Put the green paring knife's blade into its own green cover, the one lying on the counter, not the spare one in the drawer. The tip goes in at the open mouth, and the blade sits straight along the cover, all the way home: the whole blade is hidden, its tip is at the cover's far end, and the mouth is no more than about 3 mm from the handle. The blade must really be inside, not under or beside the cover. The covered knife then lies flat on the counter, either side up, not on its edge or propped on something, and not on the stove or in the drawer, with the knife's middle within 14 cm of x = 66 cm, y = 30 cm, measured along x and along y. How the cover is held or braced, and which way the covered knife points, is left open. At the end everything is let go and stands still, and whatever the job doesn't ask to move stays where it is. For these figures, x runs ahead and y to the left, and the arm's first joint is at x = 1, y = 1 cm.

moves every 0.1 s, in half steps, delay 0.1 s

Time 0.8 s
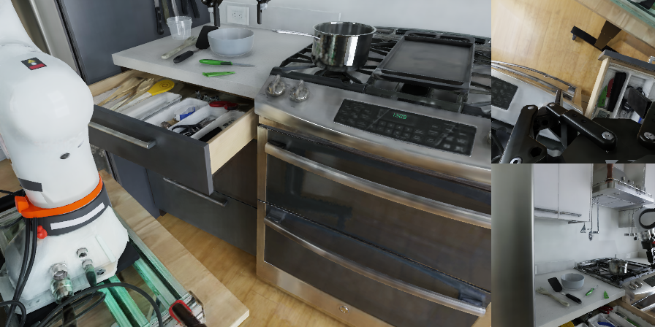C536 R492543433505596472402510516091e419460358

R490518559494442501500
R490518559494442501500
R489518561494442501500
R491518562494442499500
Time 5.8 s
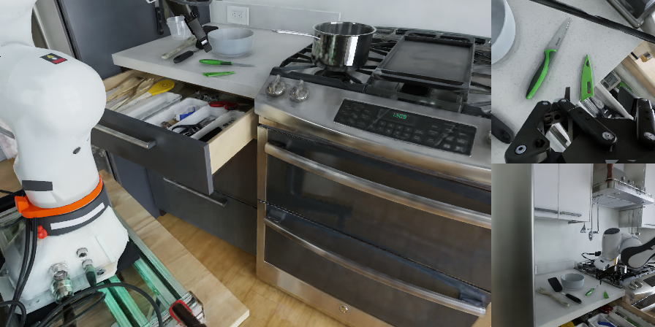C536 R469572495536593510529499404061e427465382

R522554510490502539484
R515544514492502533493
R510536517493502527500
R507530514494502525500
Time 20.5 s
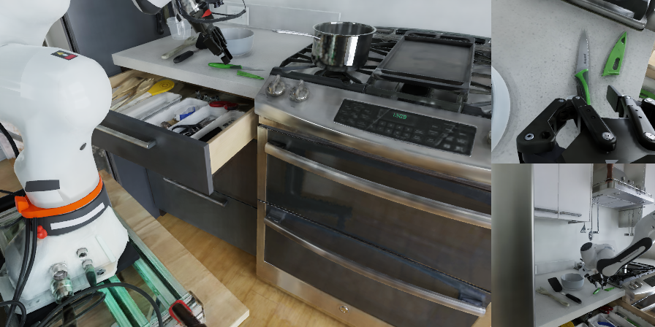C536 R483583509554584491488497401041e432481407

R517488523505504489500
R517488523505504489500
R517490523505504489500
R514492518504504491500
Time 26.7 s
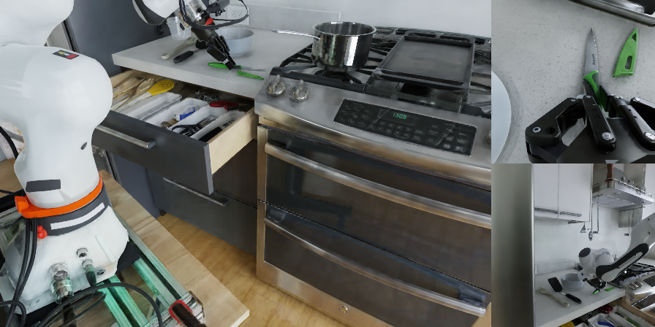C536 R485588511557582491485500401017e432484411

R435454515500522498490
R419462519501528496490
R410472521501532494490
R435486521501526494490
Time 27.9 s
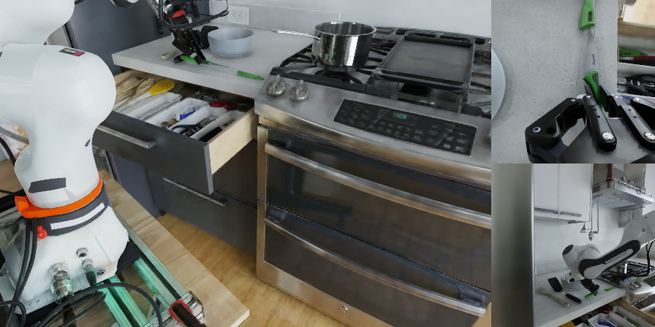C536 R460585512552582475459498409017e425490417

R512512509503508495490
R515510508503506497490
R518510509505506497490
R521510507505504497490
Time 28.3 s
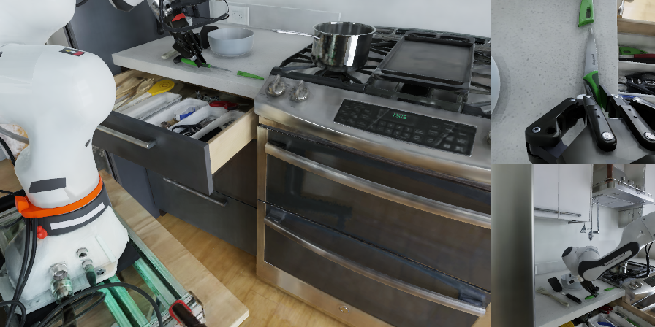C536 R461587511552582474458498409017e425491418

R518508509505504497490
R514508510505502497490
R509506513505502497490
R507506512505502497490
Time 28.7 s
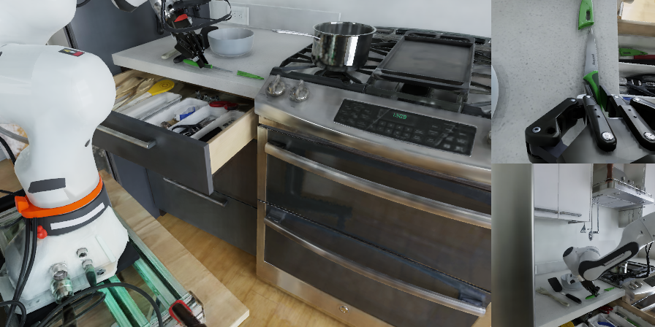C536 R462587511551582474457498410017e426491418

R507506512505502497490
R507506512505502497490
R507504512505502497490
R506502510
R504500507
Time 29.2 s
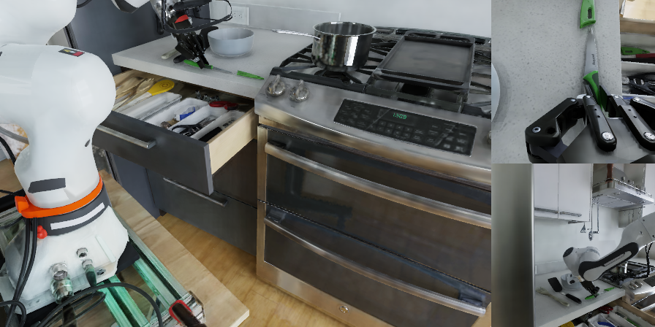C536 R463588512551582475456499410017e426491418

R503498505
R501498504
R499496504
R499498504
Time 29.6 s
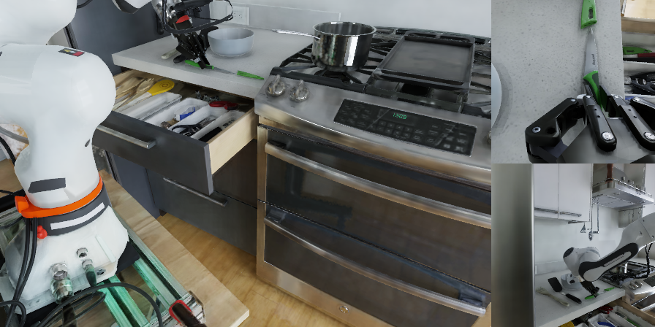C536 R463588512551582475456500410017e426492419

hold
hold
hold
hold
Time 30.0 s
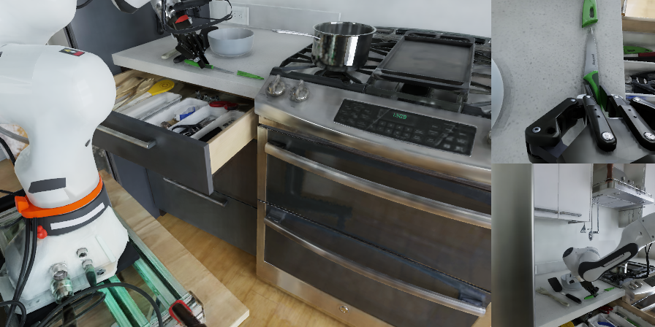C536 R463588513552582475456500410017e426492419

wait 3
R505502497
R507508496
R509508496
R510508494
R510508494
R510508494
R512508493
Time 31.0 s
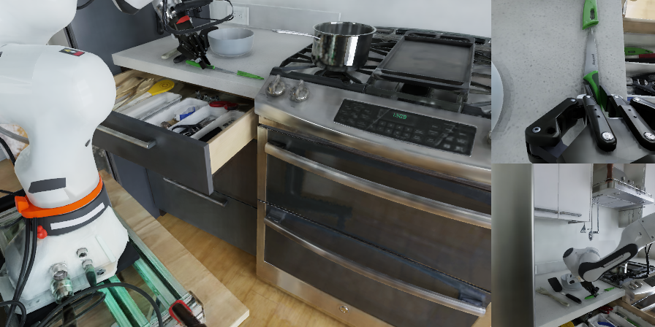C536 R464589512552581475456500410017e426492419

R513508491
R513506491
R513504491
R511504490
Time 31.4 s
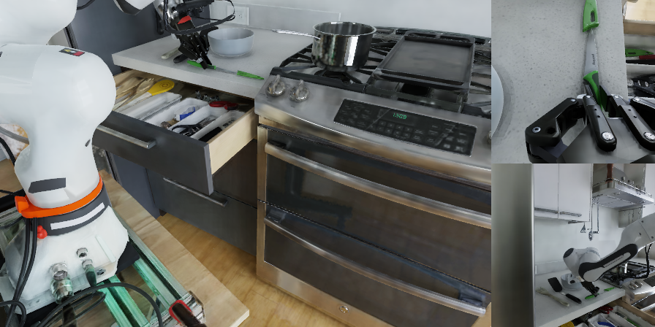C536 R465589512552581474455500411017e426492419

R508502492
R506504491
R504504493
R504504493
R504504493
R504504493
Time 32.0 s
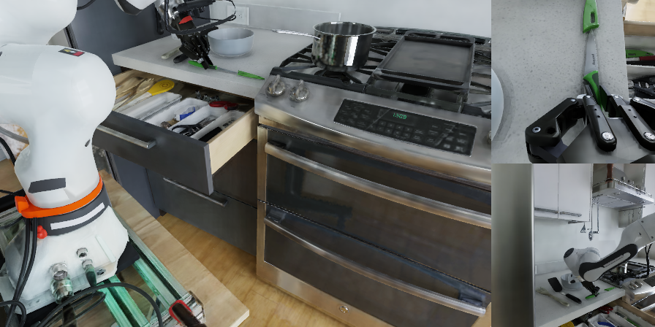C536 R466589512552581474455501411017e426492419

R502502492
R500502492
R499502494
R497502495
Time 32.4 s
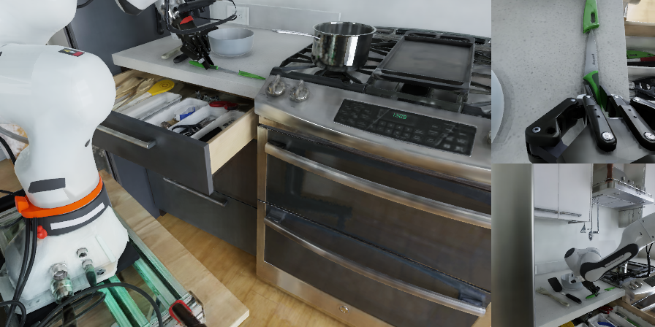C536 R467589511552581475456501410017e427491418

R497502497
R496502499
hold
hold
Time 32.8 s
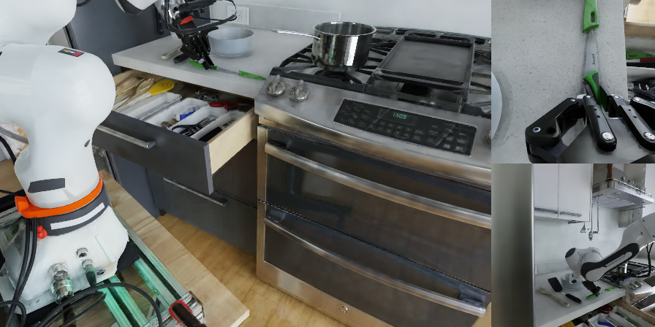C536 R467589511552582475457500410017e427491418

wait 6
R500500498
R503498497500498500490
R505498495
R508496494
R510494492
R514494493
R516494494
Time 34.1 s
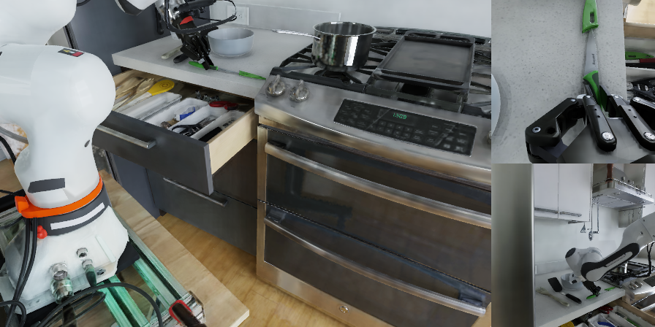C536 R467589510552582475457500410017e427490417

R518494494
R518494494
R518496494
R516496496
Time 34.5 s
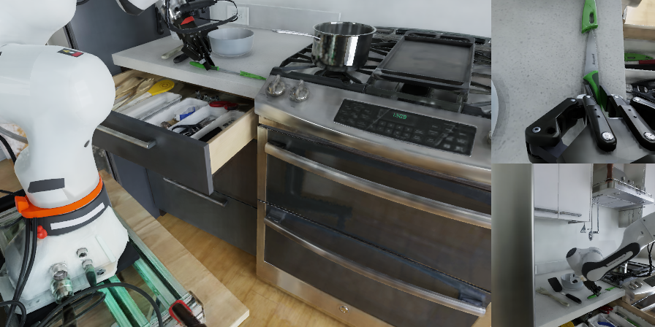C536 R468589509552582475457500410017e428490417

R515496497
R513496499
R512496501
R512496501
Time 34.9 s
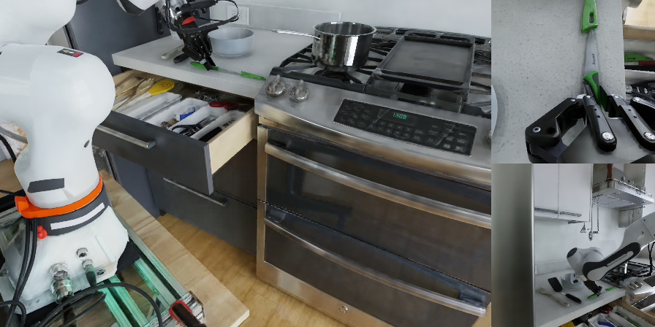C536 R468589509552582475457500410017e428489417

R512494501
R510496500
R508496500
R506496501
R504494501
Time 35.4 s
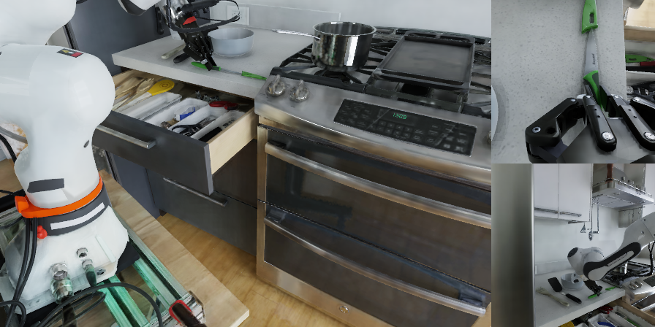C536 R469589509552582475457500410017e428489416

R504496501
R504496501
R502496500
R502496500
R502496500
R500496500
R500496502
R498496501
R498496501
R502498500
R505500497
R512502495
R515504491
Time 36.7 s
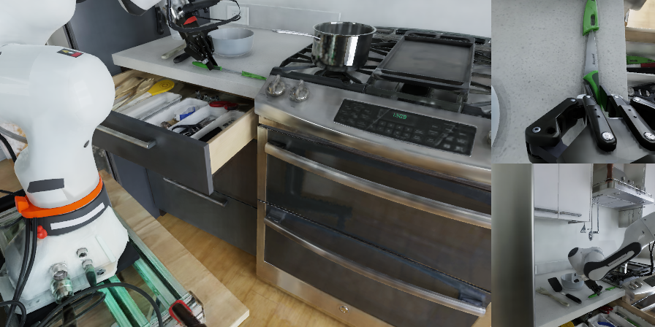C536 R470588509552582476457501410017e428489416

R519504488
R522502487501500502490
R527502484
R529502480
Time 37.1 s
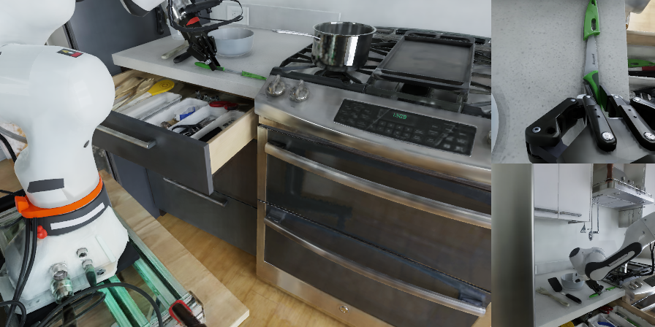C536 R473589508553582476457501410017e429488415

R532502477
R532500477
R534498478501500504490
R535498476
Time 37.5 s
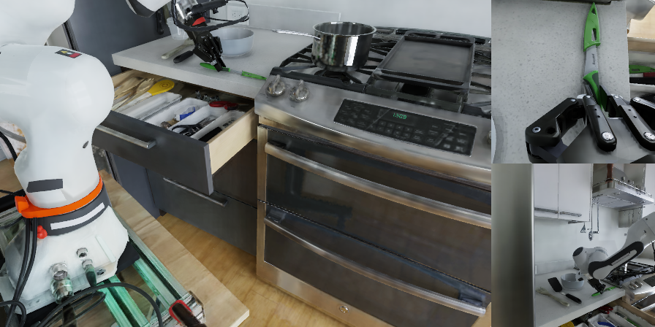C536 R478588505552582476457501410017e431486413

R535496476502500507490
R530494477502500507490
R519494482502500507490
R514496485
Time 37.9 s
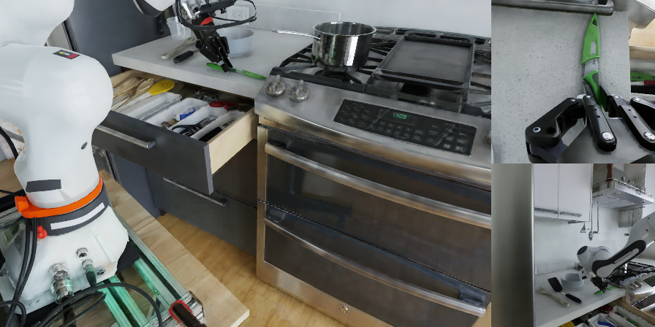C536 R485587502551583477458501409017e433484411

R510498486
R507500489
R509500490502500507490
R511498490502500507490
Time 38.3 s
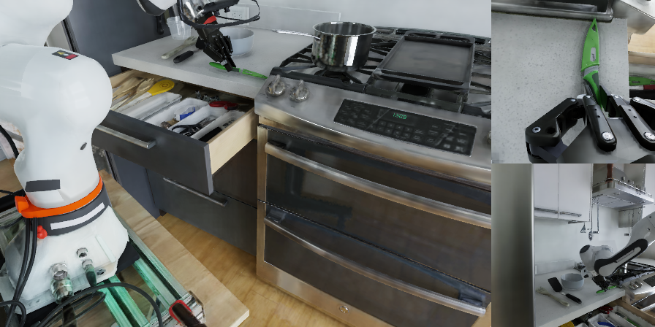C536 R486587501550583478458501409017e433483409

R511498490502502507490
R509498490502502507490
R511500488501502506490
R511500488501502506490
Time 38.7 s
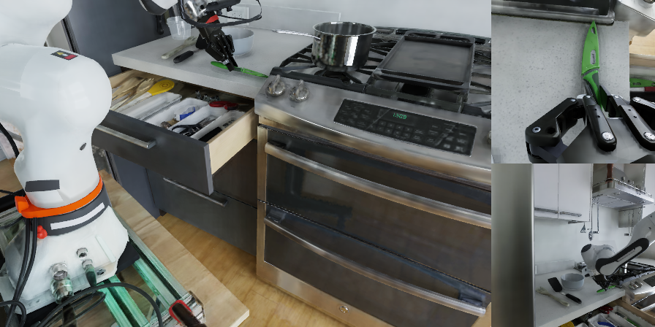C536 R487586500550584479459502409017e434482408

R509502488499504506490
R509502488499504504490
R509502490
R509502490
R509502490
R509502490
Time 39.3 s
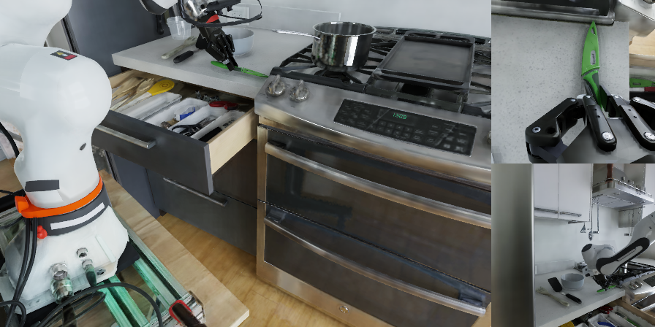C536 R487586500549585479459502409017e434482408

R509502490
R509502490
R508504492
R508504492
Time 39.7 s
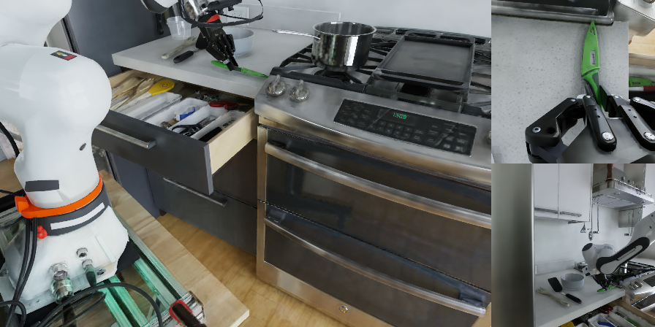C536 R487586500548585479458501409017e434481408

R508504492
R506504491
R506504491
R506504493
R506504493
R506504493
R506504493
R506504493
R506504493
R506504493
R506504493
R506504493
R506504493
R506504493
R496500499
R491498502
R489496503
R488500507495500495490
R485502513492500490490
R485502513492500490490
R486506517495500488490
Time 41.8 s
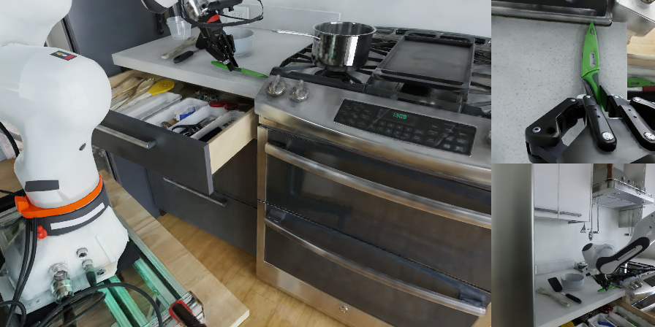C536 R487586499549584477458499409017e434482408

R488508522497502489490
R490508524498502489490
R490508524498502489490
R489508526500502490490
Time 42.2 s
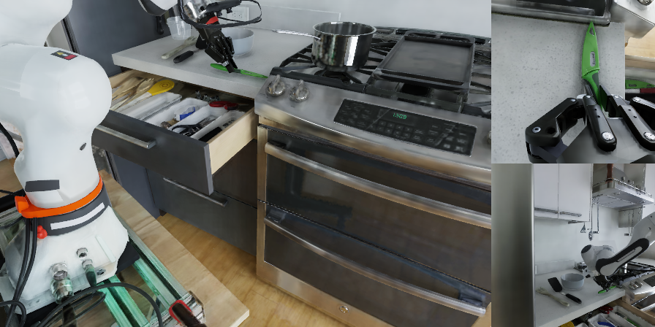C536 R487587498550583476459498409017e434482409

R491508527500504490490
R491508527502504492490
R491506527502504492490
R492506525502502492490
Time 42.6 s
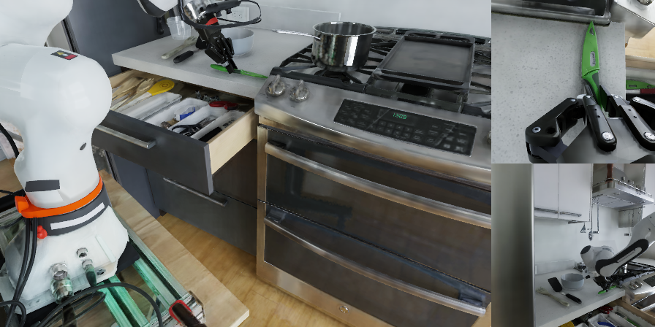C536 R487588498550583476459498409017e433483409

R490504524502502492490
R490504524502502492490
R490504522502502492490
R491502518
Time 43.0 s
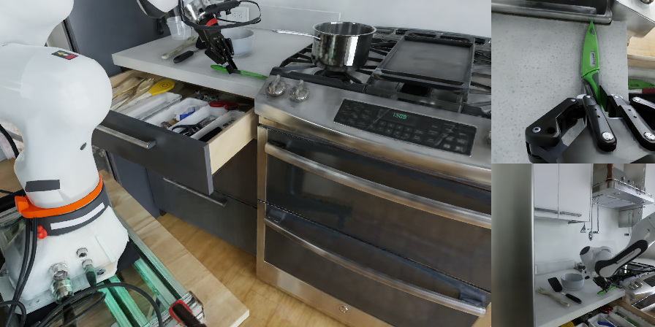C536 R486589500552582476458500409017e433484411

R495498513
R497498505
hold
R503498497
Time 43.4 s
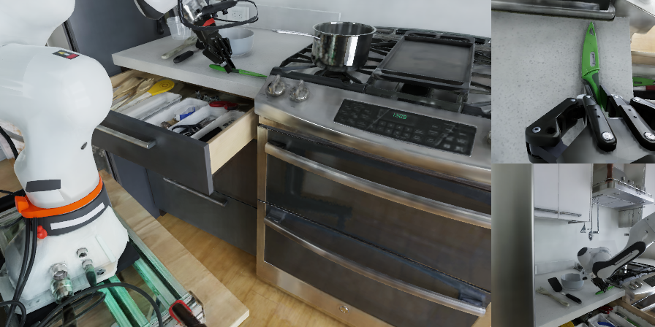C536 R485588502553581476458501409017e433485412

R501498496
hold
hold
hold
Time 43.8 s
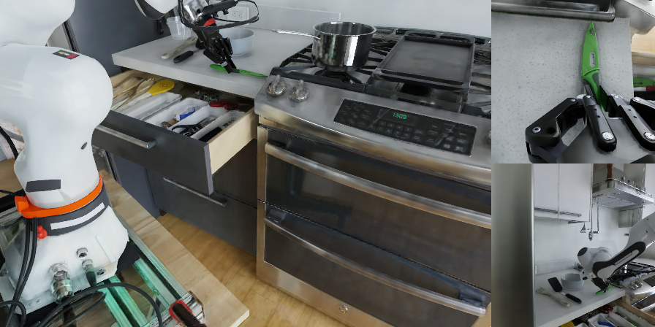C536 R486588502553581476458501409017e433485412

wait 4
R499500496500500502526
R499500496500500502526
R499500496500500502526
R499500496500500502517
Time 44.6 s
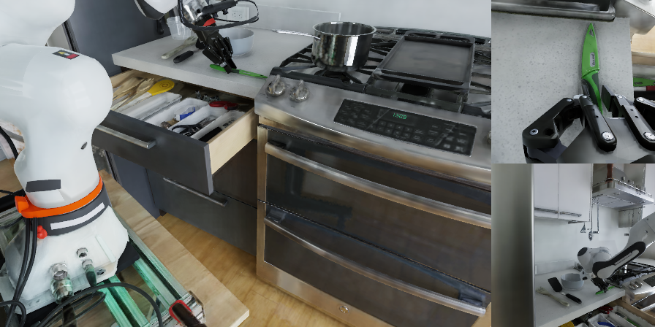C536 R486588502553581476458501409034e433485412

R499500496500500502508
R499500496
hold
hold
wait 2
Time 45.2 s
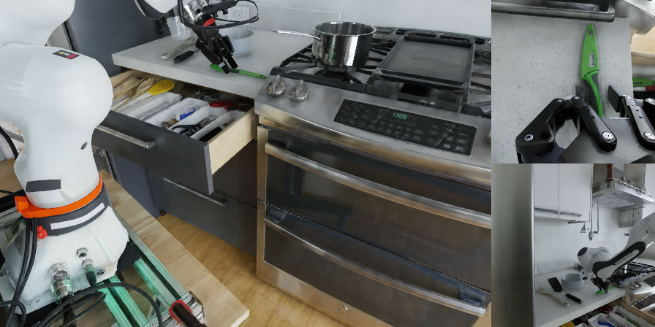C536 R486588502553581476458501409043e433485412

hold
hold
R498486501
R500470502
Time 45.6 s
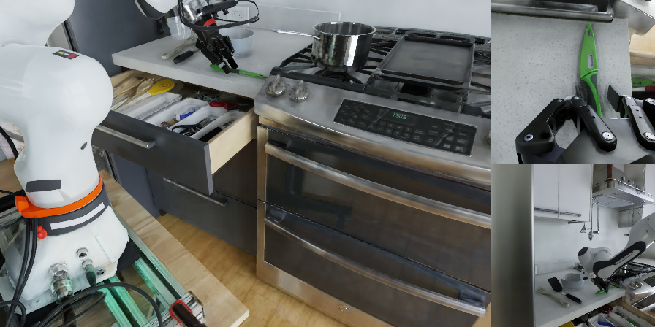C536 R486588501553581476458501409043e433484411

R495436503
R492408506
R481384512
R469370519
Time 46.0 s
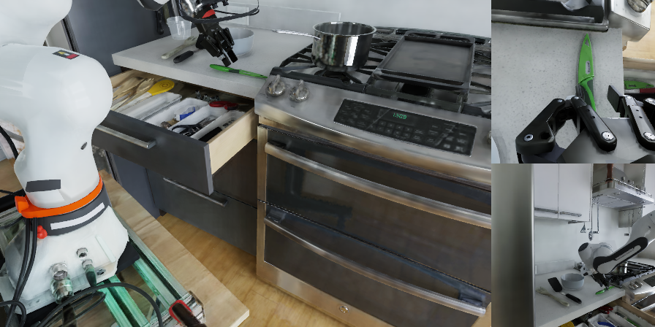C536 R485575501553581476457501409043e431481408

R471406520
R479446518
R490484514
R497504512
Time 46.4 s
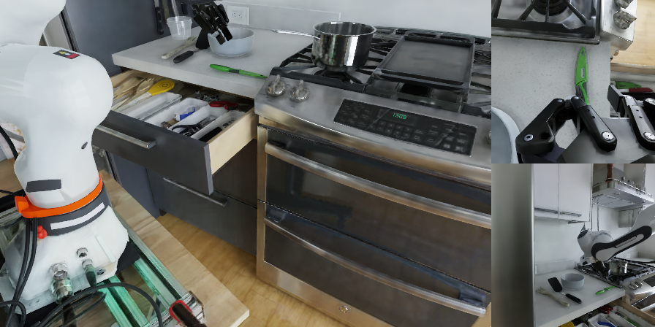C536 R482565502553582476458501409043e430479405

R499508512
R499506514
R499504514
R499500512
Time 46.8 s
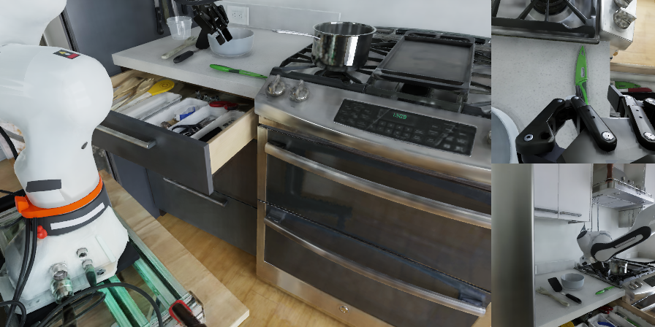C536 R482566502553582476458500409043e430479406

R498498508
R500498502
hold
hold
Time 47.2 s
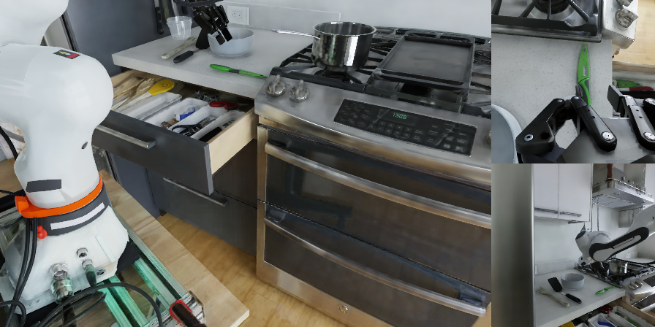C536 R482566504553581476458500409043e430480407

hold
hold
hold
hold
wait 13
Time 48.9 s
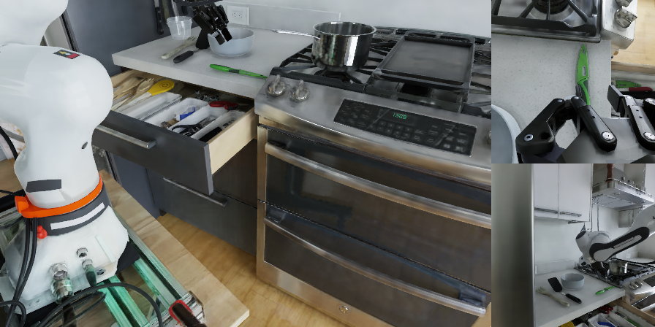C536 R482566503553581475458500409043e430480407

done
